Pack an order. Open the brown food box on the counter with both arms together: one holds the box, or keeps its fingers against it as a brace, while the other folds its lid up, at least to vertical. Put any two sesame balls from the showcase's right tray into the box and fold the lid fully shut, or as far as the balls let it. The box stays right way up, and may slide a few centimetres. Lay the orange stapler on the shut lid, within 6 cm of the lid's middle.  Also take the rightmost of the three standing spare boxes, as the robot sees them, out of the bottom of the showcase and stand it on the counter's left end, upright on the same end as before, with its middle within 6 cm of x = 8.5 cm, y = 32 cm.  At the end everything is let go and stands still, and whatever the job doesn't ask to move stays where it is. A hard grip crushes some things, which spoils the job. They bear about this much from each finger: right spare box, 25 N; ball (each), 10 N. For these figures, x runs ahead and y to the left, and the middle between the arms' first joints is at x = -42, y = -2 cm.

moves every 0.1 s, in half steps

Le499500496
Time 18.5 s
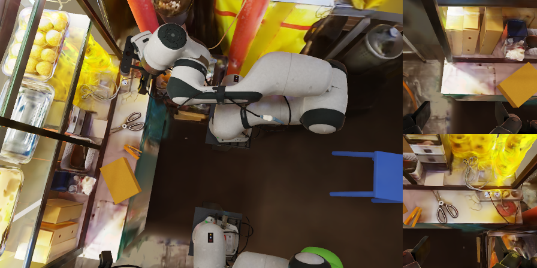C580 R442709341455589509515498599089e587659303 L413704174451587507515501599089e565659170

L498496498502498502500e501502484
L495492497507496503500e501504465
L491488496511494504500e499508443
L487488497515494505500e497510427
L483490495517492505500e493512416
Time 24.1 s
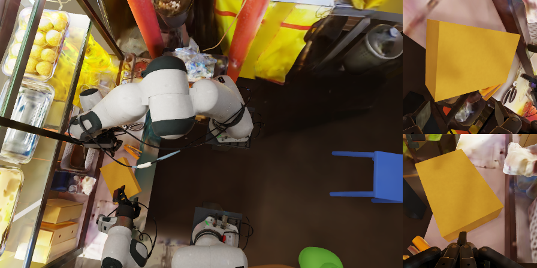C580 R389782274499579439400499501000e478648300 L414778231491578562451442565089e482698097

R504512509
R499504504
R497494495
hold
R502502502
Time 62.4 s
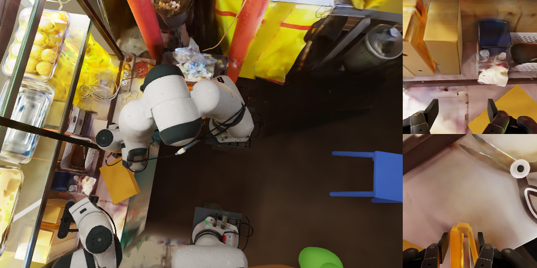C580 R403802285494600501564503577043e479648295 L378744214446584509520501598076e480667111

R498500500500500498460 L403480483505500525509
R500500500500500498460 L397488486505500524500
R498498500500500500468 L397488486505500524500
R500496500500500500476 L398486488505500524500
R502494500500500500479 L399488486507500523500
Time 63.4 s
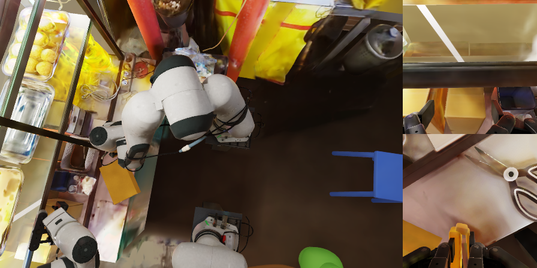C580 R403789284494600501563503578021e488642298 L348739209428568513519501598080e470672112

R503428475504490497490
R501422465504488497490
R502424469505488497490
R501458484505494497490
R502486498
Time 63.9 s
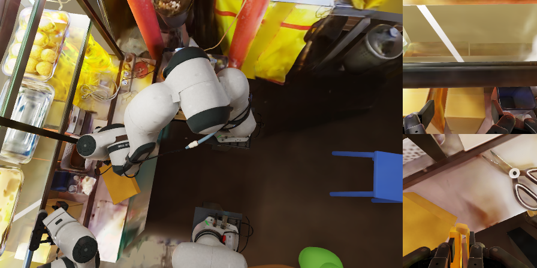C580 R403774276496600503556499583021e497637301 L348739209427568513519501598080e470672112

R500504508
R497500505
R500496500
hold
hold
hold
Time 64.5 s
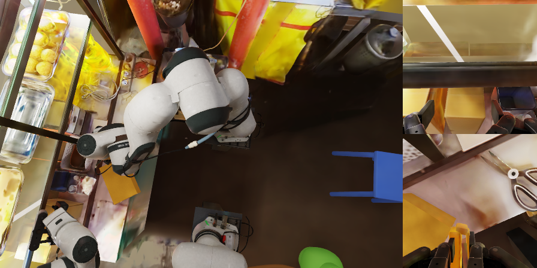C580 R403774277496600504556499583021e497637301 L348739209427568513519501598080e470672112

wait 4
R485500464500500498490 L500516500
R469502427501500496490 L498530500
R459504400503500493490 L481542506
R458508406503500493490 L463540510
R462512422501500494490 L457534511
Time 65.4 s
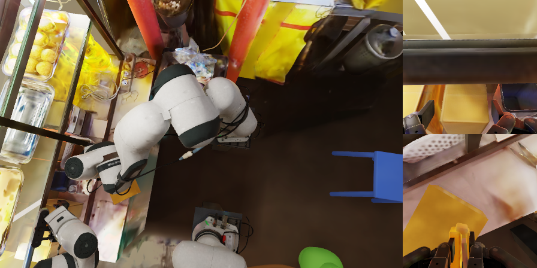C580 R396775259500600505555496583021e489643292 L344747210427568513519501598080e465675113

R462520424 L465530509
R469542437 L480516504
R474558452502500498490 L490508500
R486546480 L498504500500500500481
R490526492 L498502500500500500481
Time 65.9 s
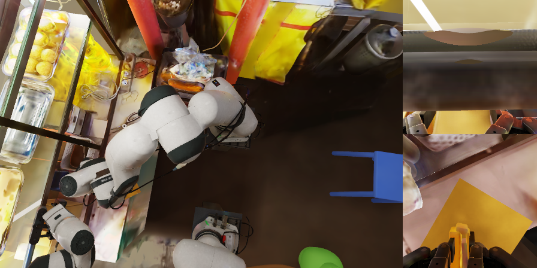C580 R390784247502600507555493583021e480652283 L340750210427567513519501598078e461678114

R500508498 L500502500500500500484
R502508498 L500502500500500500494
R500510498498500500533 L504496499
R499508496498500500533 L510488498
R500504498498500500532 L525476495499500496500
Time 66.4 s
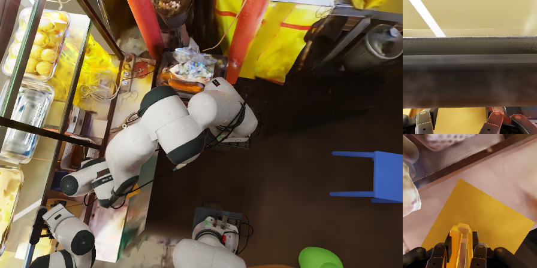C580 R390786247502600506555494583034e479652283 L341748211427567513519501598061e462677114

R500502498500500500524 L537466490499500494500
R500500498500500500515 L550456486498500492500
R500498498500500500507 L556450486499500494500
R502466502 L564464485
R506436507 L568482484
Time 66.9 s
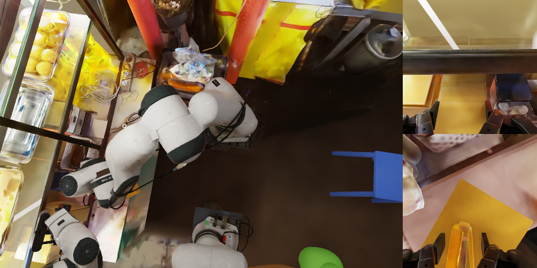C580 R390782247501600506555494583054e481651284 L354739208430570513519501598061e474670111

R528420529498496500500 L571498486
R548432547498494502500 L568498484
R567452566497492505500 L563496487
R571454567497492507500 L561498488
R574454571497492507500 L549498490
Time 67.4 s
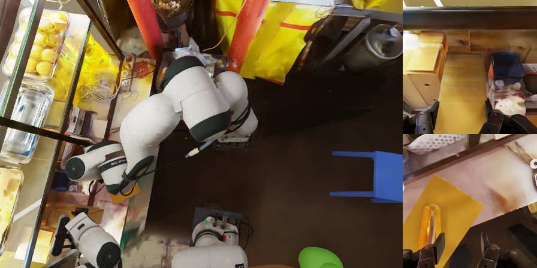C580 R404765261498600504551497586054e497638297 L370738205430570513519501598061e488669107

R572454571497490507500 L543498489
R541474541496494503500 L527498494
R511494514 L520498496
R491510494 L508498498
R495508495 L504498499
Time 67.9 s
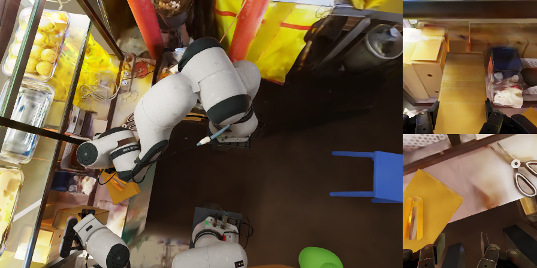C580 R411761268496600503548499588054e507633305 L375738204430570513519501598061e494669106

hold
hold
hold
hold
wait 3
L510504461
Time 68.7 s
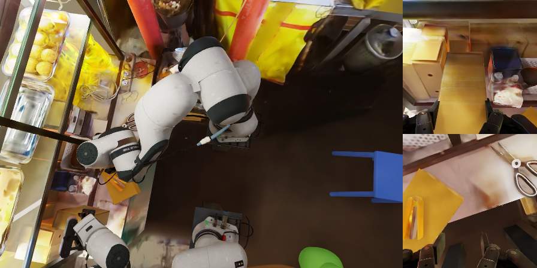C580 R411761268496600503548500588054e508633305 L375738203430570513519501598061e496670105

L519510425
L526518399
L527526405
L516544438
L504556460
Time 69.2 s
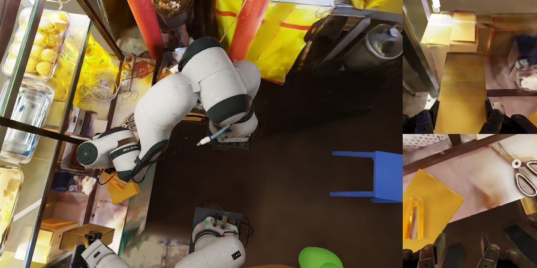C580 R411761268496600503548500588054e507633305 L381745182430571512518501598061e515677102

L494570483
L487572488e463514489
L489552498e466508493
L494530501
L498510500
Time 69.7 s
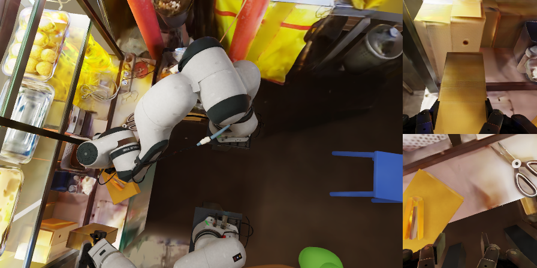C580 R411761268496600503548500588054e507633305 L380758180430571513519501598061e510680100

L502508498
L500506500
L500504500
L500504500500500500525
L498502500500500500525
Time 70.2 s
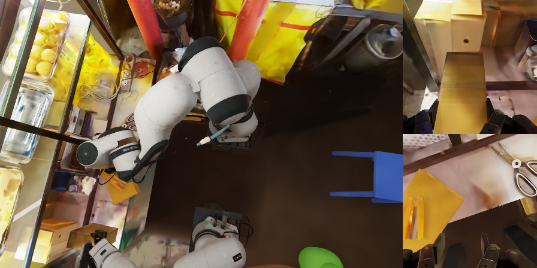C580 R411761268496600503548500588054e507633305 L380758179430571513519501598068e511680100

L500498500500500500522e495482507
L502496500500500500512e500478510
L518472496
L533452493
L546434486
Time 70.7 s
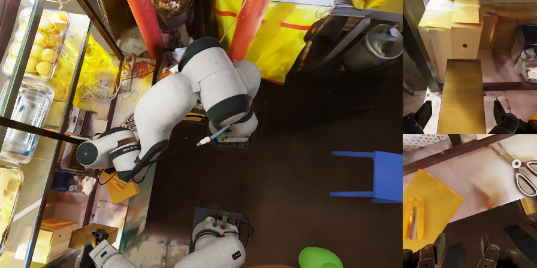C580 R411761268496600503548500588054e507633305 L383751179430570513519501598086e517675104

L548430484
L543422489
L540422494
L526454497e557494529
L512488498e521498512
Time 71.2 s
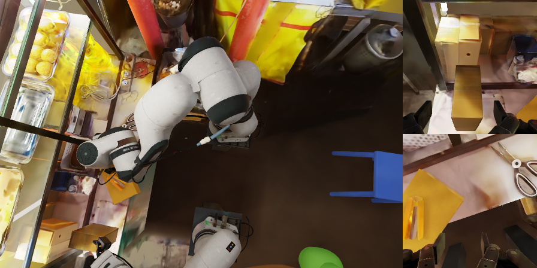C580 R411761268496600503548500588054e507633305 L392736177430570512518501598086e537671113

L499506504
L495500505
hold
hold
hold
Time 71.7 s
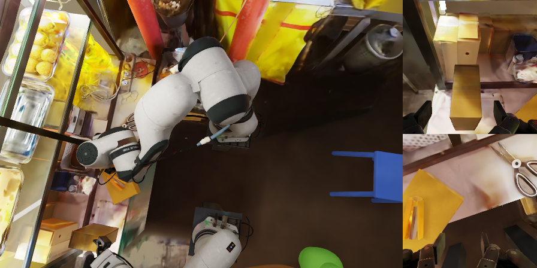C580 R411761268496600503548500588054e507633305 L392736177430570513519501598086e536670113

hold
hold
hold
hold
hold
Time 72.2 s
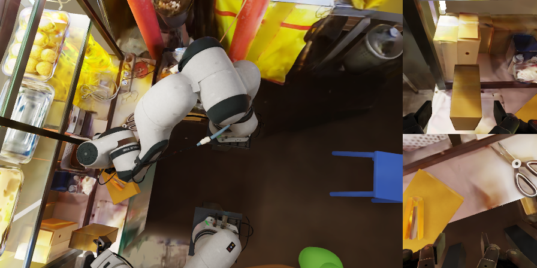C580 R411761268496600503548500588054e507633305 L392736177430570513519501598086e536670113

hold
hold
hold
hold
hold
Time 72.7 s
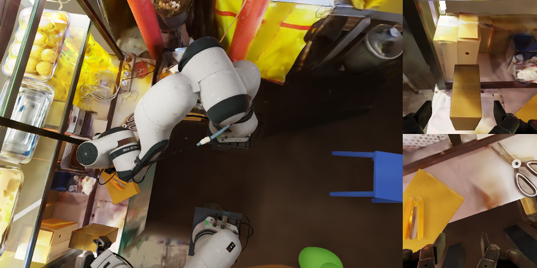C580 R411761268496600503548500588054e507633305 L392736177430570513519501598086e536670113

done
